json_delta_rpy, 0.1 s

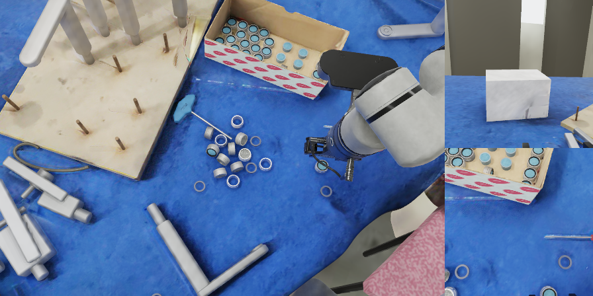R 267 -270 75, 15 -20 -97, -81 -59 0, 38. L 425 333 203, 93 -25 -27, -25 -97 4, 63. Camera 216 35 742, 26 -26 -93, -71 -70 0

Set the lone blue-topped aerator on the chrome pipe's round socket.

{"right": {"position": {"x": -2.8, "y": 1.2, "z": -3.2}, "rotation": {"roll": -0.4, "pitch": -0.1, "yaw": 0.3}, "grip": 0.61}}
